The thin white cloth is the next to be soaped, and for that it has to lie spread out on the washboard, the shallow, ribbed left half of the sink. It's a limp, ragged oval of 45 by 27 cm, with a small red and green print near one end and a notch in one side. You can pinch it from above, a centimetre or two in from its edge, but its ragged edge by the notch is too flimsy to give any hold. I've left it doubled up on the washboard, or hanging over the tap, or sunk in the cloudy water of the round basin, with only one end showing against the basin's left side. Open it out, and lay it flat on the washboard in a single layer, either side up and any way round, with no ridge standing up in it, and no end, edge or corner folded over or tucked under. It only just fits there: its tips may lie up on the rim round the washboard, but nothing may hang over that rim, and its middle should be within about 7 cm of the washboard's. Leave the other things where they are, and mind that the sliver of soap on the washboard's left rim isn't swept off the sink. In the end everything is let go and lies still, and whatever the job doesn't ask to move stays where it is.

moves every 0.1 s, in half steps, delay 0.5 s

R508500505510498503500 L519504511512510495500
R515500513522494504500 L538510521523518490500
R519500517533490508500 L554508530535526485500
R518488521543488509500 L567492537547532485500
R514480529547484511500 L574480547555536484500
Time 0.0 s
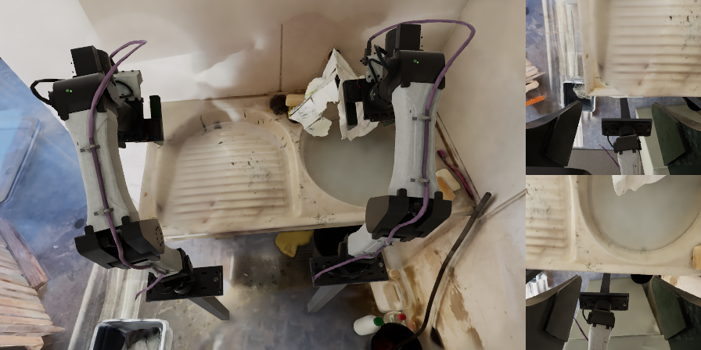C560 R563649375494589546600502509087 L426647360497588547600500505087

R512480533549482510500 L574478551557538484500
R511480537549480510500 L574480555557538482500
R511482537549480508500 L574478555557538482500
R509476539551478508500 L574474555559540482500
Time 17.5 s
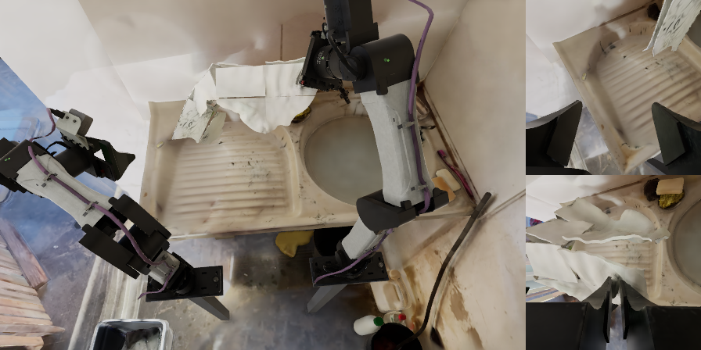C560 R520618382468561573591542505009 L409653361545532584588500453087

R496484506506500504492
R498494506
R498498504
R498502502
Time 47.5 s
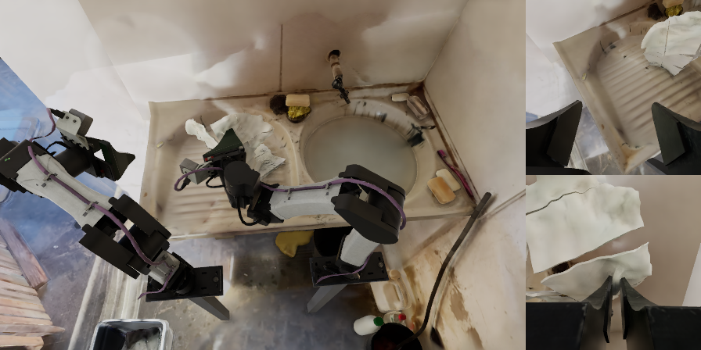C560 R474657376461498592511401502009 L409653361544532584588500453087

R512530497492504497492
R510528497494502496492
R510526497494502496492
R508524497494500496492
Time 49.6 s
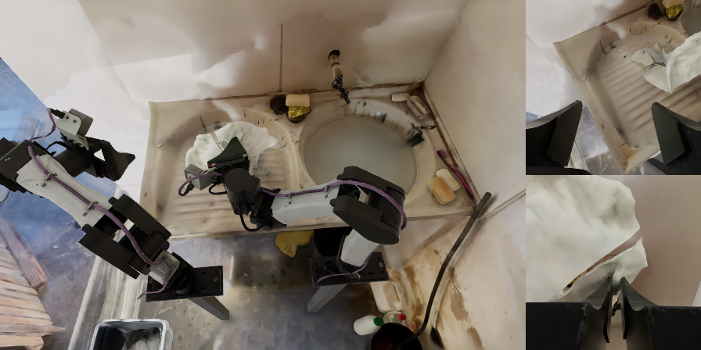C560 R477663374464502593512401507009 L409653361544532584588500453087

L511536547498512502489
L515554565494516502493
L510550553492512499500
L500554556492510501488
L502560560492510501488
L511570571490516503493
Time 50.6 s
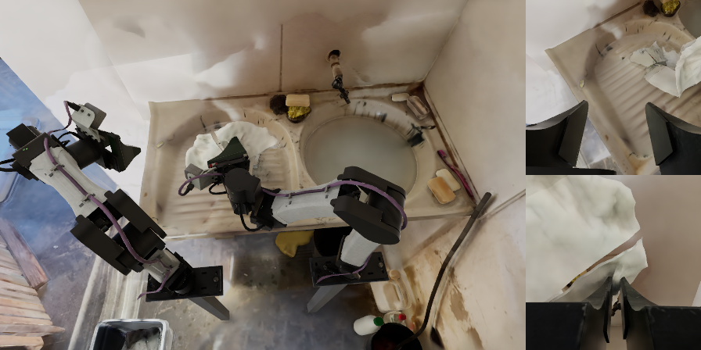C560 R477663374464502593512401507009 L411659370551533579584502445068

L508554556492512503500
L508548556494510506488
L512544557499512508489
L521550569499518510493
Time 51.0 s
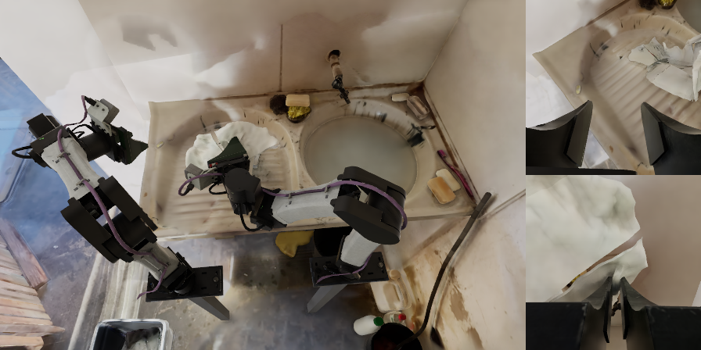C560 R477663374464502593512401507009 L413667379557536574579500439058

L529564570495520508489
L531572564495522510489
L528560550497520512493
L531558546499522514488
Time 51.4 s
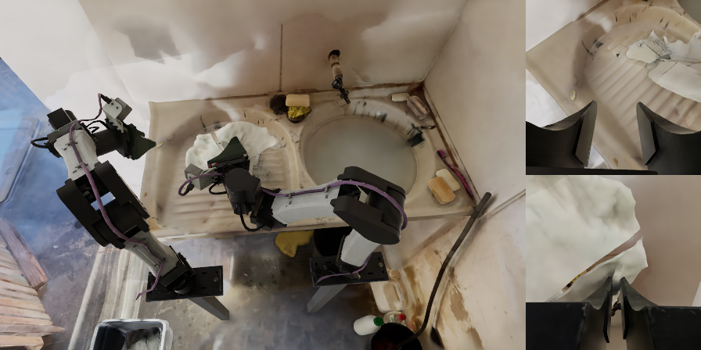C560 R477663374464502593512401507009 L415676387562539568574497433046

L537562543499522514489
L539562539497522512494
L545570539497522512489
L541568537497522512489
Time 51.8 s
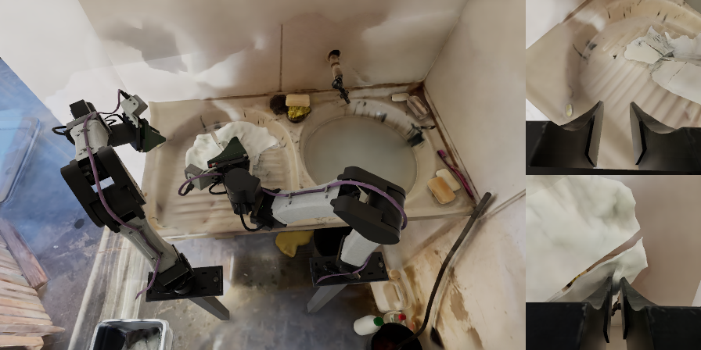C560 R477663374464502593512401507009 L421685396569542559567496426033

L539564535497522512493
L526548526499516510500
L524542520497514510489
L521538514497512508489
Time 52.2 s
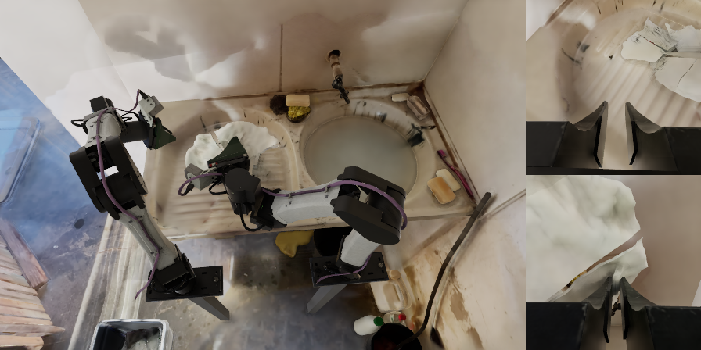C560 R477663374464502593512401507009 L426693402573545551558497419020

L523540516496512506500
L527542510492512505500
L523540508492510505500
L521534507492508505500
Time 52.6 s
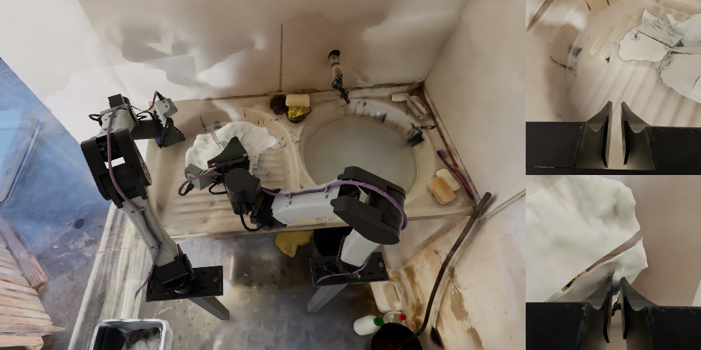C560 R477663374464502593513401507009 L432701407576549544550499414007

L520532503492508505500
L520532503492508505500
L520534503492508503500
L518532501492508503500
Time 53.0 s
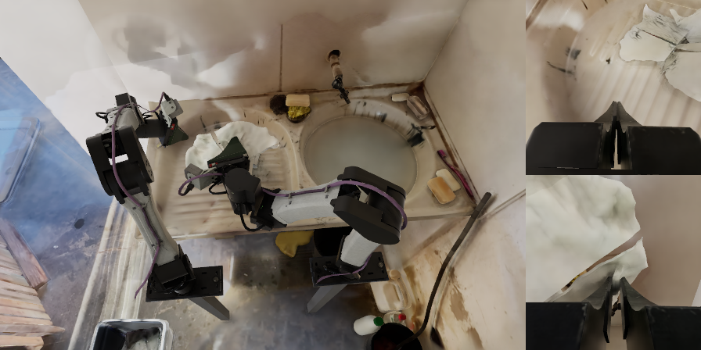C560 R477663374464502593513401507009 L434704409576550541546501411000

L516528499492506503500
L514522495492504503500
L514520495492504501500
L512520495492504501500
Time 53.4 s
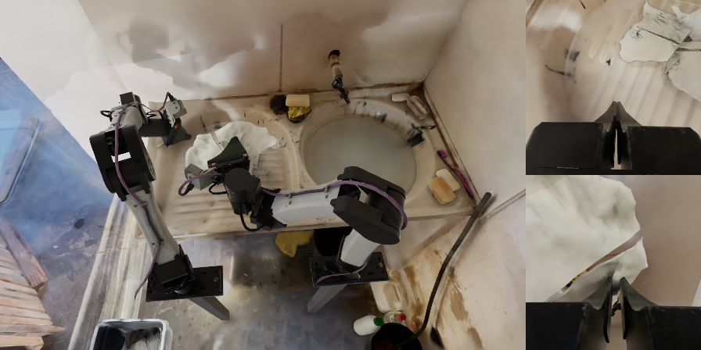C560 R477663374464502593513401507009 L435706411577551539544502410000

L512520495492504501500
L512518493492504501500
L509514491492502501500
L504506494
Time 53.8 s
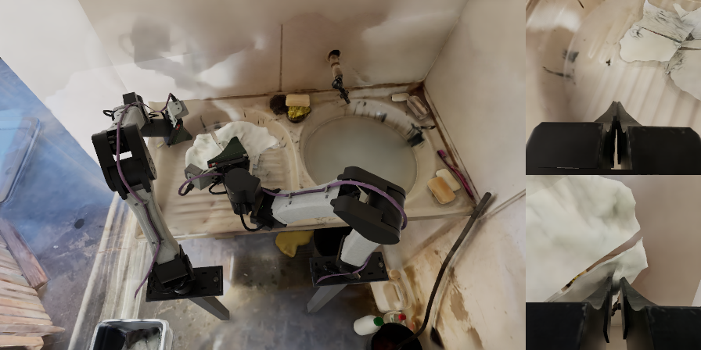C560 R477663374464502593513401507009 L436708411577552538543503410000

hold
hold
hold
hold
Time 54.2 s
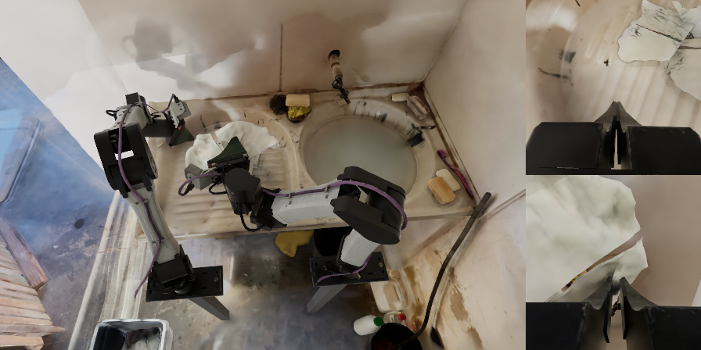C560 R477663374464502593513401507009 L437710411577553536541501409000

hold
hold
hold
R518500499 L512516495500510500500
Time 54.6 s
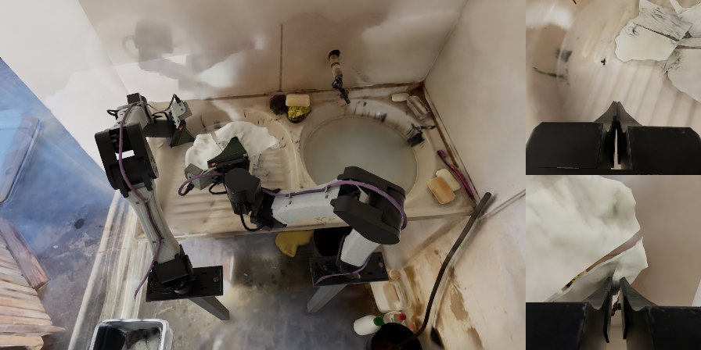C560 R477663374464502593513401507009 L438710411577554534541500409000

R536502497500498500492 L523532490500522502500
R554504498500496500492 L535546485498532502500
R560510496500494498492 L545550479498538502500
R560512500500492498492 L546548473498540502500
R556516500500492496492 L544544469498540504500
R550516498500492496492 L540540469498536504500
R542516499500492496492 L534536471498532502500
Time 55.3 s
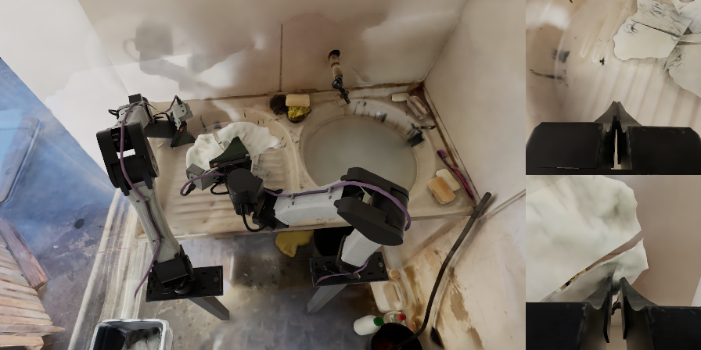C560 R479662373463502593513401507009 L439713411578554531536500407000

R534518498498492494492 L530530472496528502500
R522520498497494492492 L518518479496520502500
R518522499497494492492 L516514477496516500500
R516528501495494490492 L514512479496514500500
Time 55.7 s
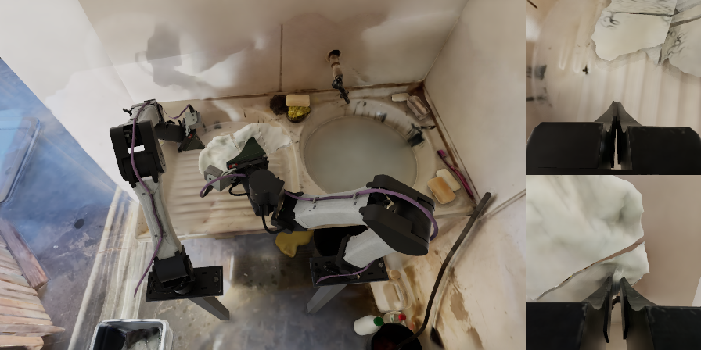C560 R489662373462500592515401506009 L445721410582555515518501402000

R520530501495496490492 L517514481496514500500
R520526501495496490492 L517518481494514500500
R520528499495496490492 L518518479494514500500
R520528499495496488492 L516516479492512501500
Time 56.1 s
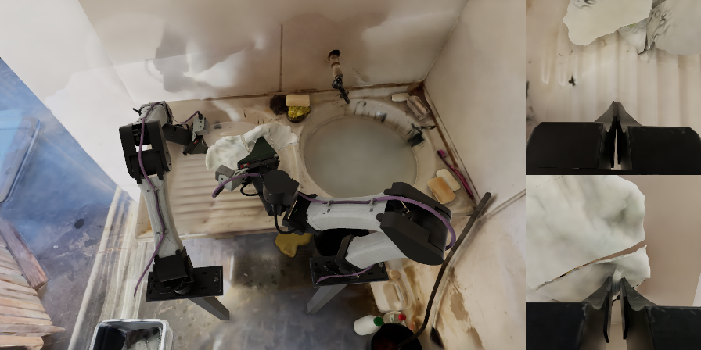C560 R494660373460498591517402506009 L449726408582557505505501400000

R516530499495496488492 L514512479492510501500
R510530501495496488492 L511506483494508500500
R506530502495498488492 L507502483494504500500
R506530500495498488492 L505500484492502499500
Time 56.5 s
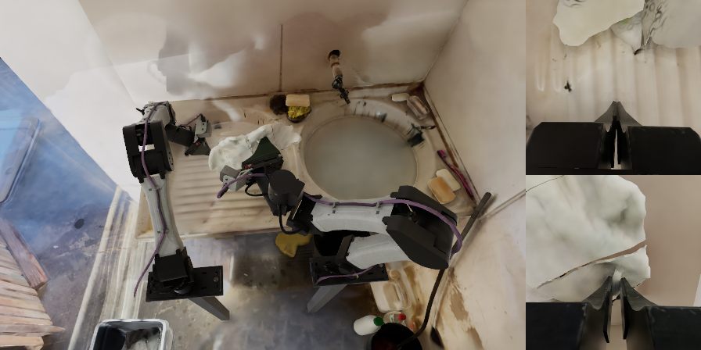C560 R497660373459498591517402505009 L451728408582557500499503400000

R506528500495498490492 L505500484492502499500
R506528500495498490492 L505500484492502499500
R504524502495500490492 L505502488494502498500
R502516500497500492492 L503502492
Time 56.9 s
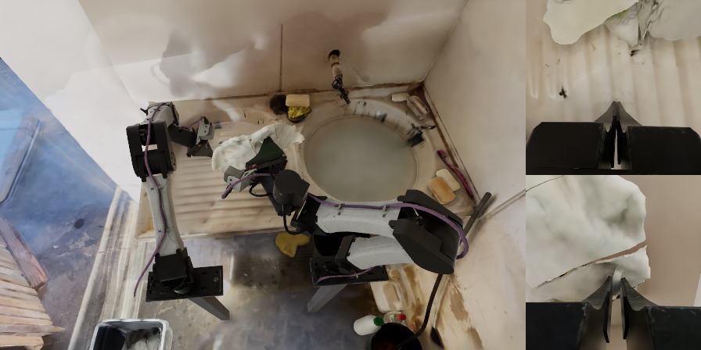C560 R498660372458498591517402505009 L452730407582558497494503400000

R500508500 L504502494
hold
hold
hold
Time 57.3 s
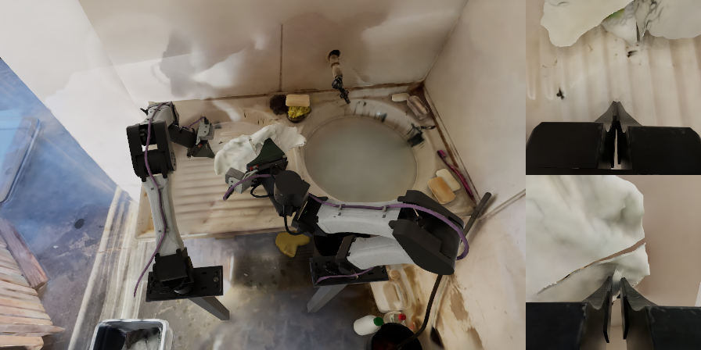C560 R499663372457500590515401507009 L452730406582557495494501400000

hold
hold
L516500499
L532500498
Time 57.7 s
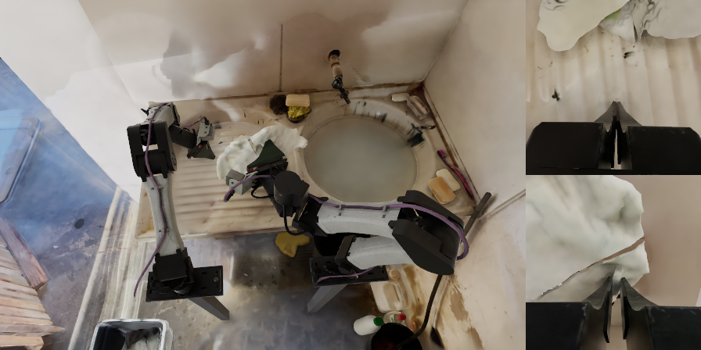C560 R499664372457502590512401508009 L453730405582557494493499400000

L546498497
L550492504
L545480517510496501500
L538482521512494503500
L532482524512494503500
L520482525514494501500
L516482525514496501500
L514482523514496501500
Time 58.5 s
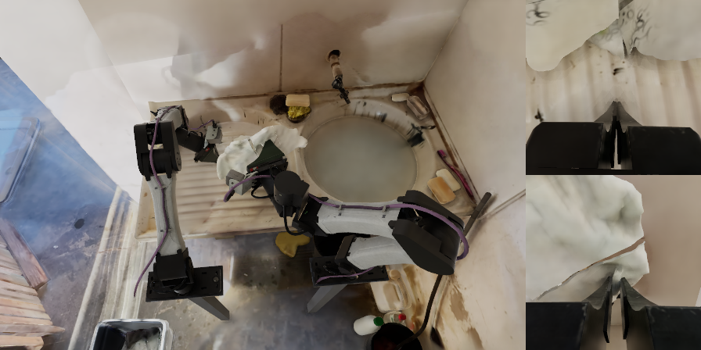C560 R499664372457502590512401508009 L460732402582556489491494401000

L520482523514496501500
L522482520514498501500
L524482520514498501500
L518482521514498501500
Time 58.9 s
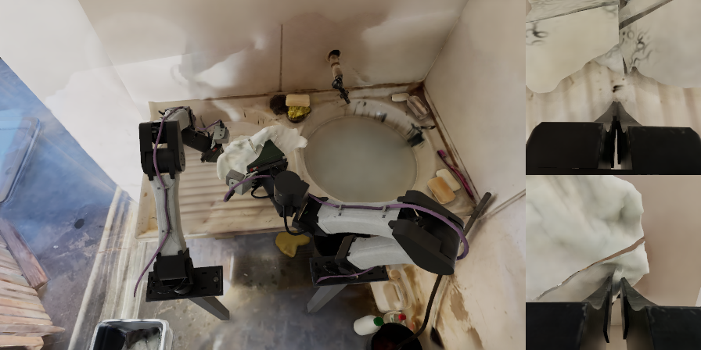C560 R499664372457502590512401508009 L465732401582556489492493401000

L512482521514498501500
L505482520512496501500
L503482520512496501500
L503482520512498501500
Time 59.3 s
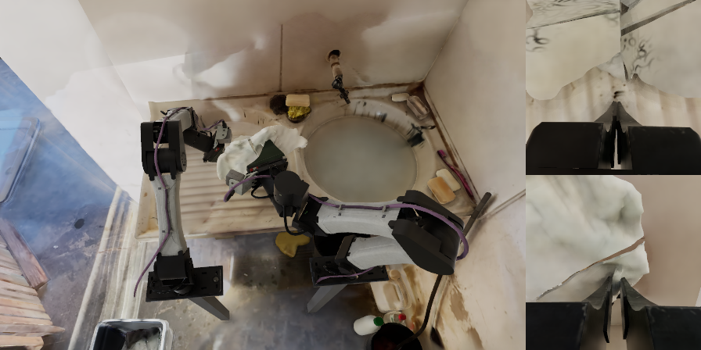C560 R499664372457502590512401508009 L467732401582556490492494401000

L503482520514498501500
L501482520512498501500
L499482518512498501500
L497484516508498501500
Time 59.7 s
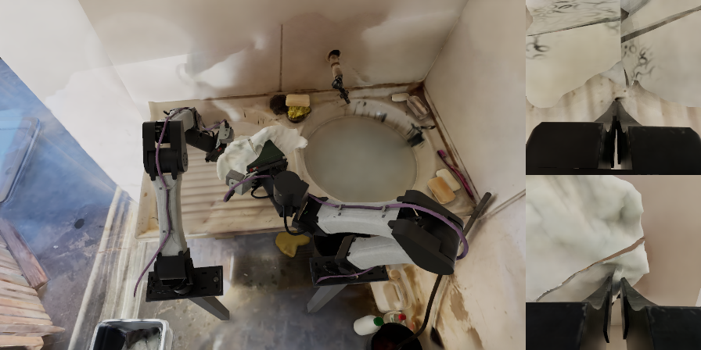C560 R499664372457502590512401508009 L468732401582556490492494400000

L497488510
L496492504
hold
hold
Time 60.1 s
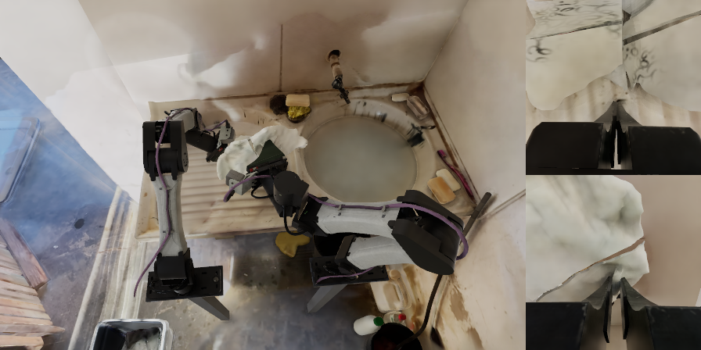C560 R499664372457502590512401508009 L469732402582557492493496400000

hold
R500520500496500500492 L493480492500496504500
R500540500494500500492 L489460487501492508500
R500556500492500499492 L491446481501490512500
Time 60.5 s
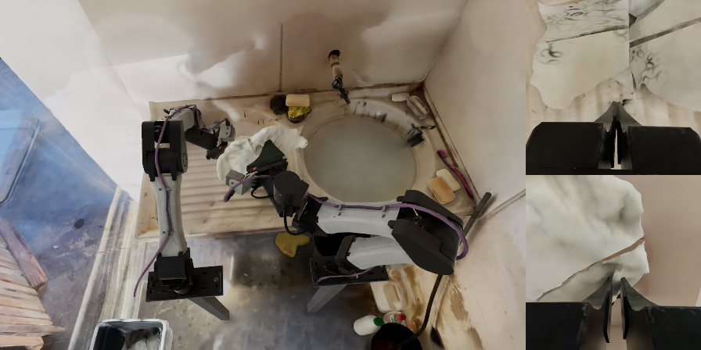C560 R499664372457502590512401508009 L469730404582558494493499400000

R500558500490500501492 L493442482503488514500
R500546498490500507492 L509460481501486514500
R498534498491500509492 L524478476497486514500
R498526498493500511492 L542496477497488512500
R496520498493500509492 L547502483497488512500
R496518496493500509492 L541504491499488510500
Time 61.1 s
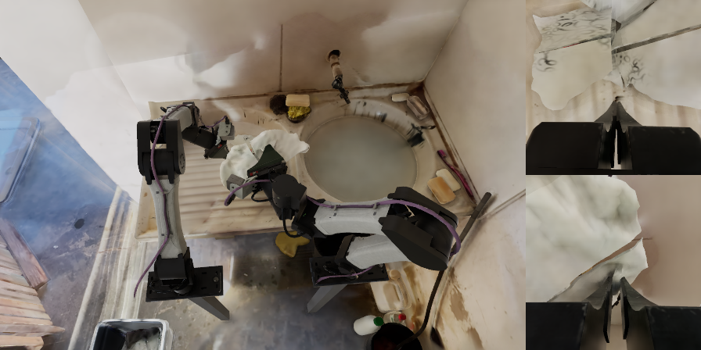C560 R499671372457506590508401511009 L468723401579561497497499400000

R496510496495500508492 L522504504500490506500
R496510496495498508492 L517504507502490506500
R496510496494498506492 L514506505502490504500
R496510496494498506492 L520506499502492504500
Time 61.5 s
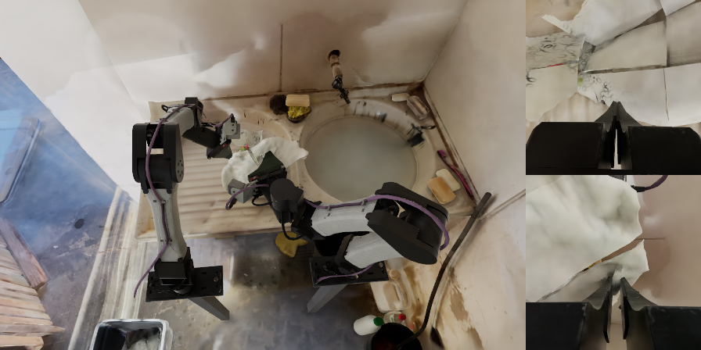C560 R499678372458510590507401515009 L472717396575566500502499400000

R494510496494500506492 L522502498502494504500
R496512496494500504492 L522502500502496504500
R496512496494500504492 L520502501
R496510496496498506492 L520504499502496504500
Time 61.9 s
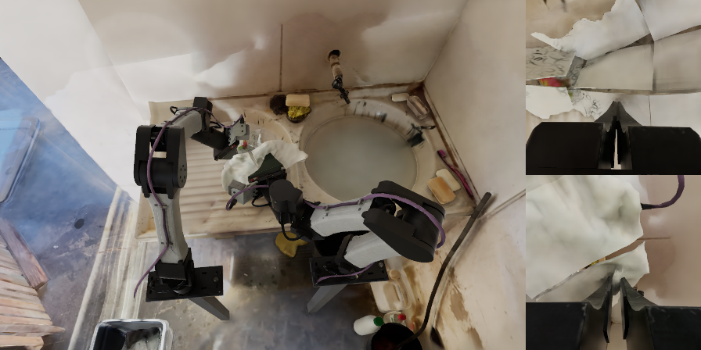C560 R499680372458512590508402517009 L476717395572569503506498400000

R496510496496498506492 L514506499
R496506496496498506492 L510506501
R494500496496498506492 L504506506
R492498497498498506492 L503506508
